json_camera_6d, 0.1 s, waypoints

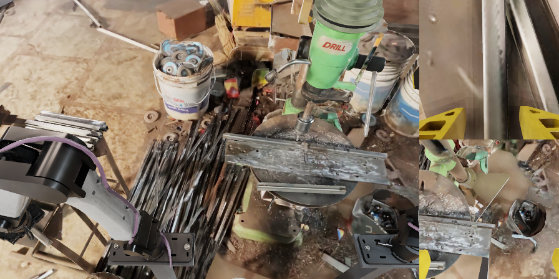R 525 -125 666, 1 15 99, 100 1 -1, 94. L -509 229 806, -40 32 86, 54 -67 50, 41. Camera 760, 0 -61 -80
{"right": {"position": [0.525, -0.125, 0.666], "rotation": [0.015, -0.988, 0.154, 1.000, 0.013, -0.012], "gripper": 0.094}, "left": {"position": [-0.509, 0.229, 0.806], "rotation": [-0.739, -0.667, -0.100, 0.540, -0.675, 0.503], "gripper": 0.041}}

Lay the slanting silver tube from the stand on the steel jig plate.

{"right": {"position": [0.525, -0.125, 0.666], "rotation": [0.015, -0.988, 0.154, 1.000, 0.013, -0.012], "gripper": 0.094}, "left": {"position": [-0.509, 0.228, 0.805], "rotation": [-0.737, -0.668, -0.101, 0.541, -0.673, 0.504], "gripper": 0.000}}
